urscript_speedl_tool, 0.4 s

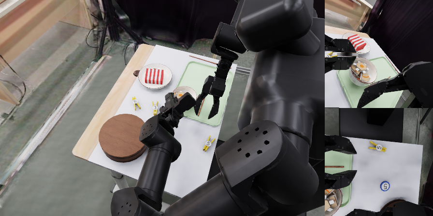R 180 828 550, -17 94 -29, -94 -7 33, 47. L 43 783 611, 6 47 88, 66 64 -38, 9. Camera 909, 0 82 58, 100 0 0

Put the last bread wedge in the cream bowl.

speedl(in_tool([0.063, -0.106, 0.051, -0.16, 0.92, 0.38]), a=5) # right
rq_move(138) # right
speedl(in_tool([0.095, 0.060, 0.090, -0.66, -0.13, 0.72]), a=5) # left
rq_move(255) # left
